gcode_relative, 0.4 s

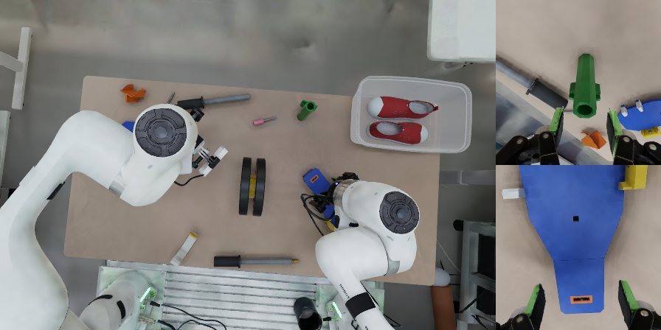R 431 -226 54, 7 7 -100, -69 72 0, 77. L 560 197 144, 15 20 -97, -78 63 1, 47. Camera 448 11 819, 5 0 -100, 8 -100 0

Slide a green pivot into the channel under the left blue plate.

T1 G91 G1 X1.8 Y1.1 Z-24.9 A0.0 B0.0 C0.0 S72.4
T2 G91 G1 X3.4 Y4.1 Z-21.7 A0.0 B0.0 C0.0 S42.3
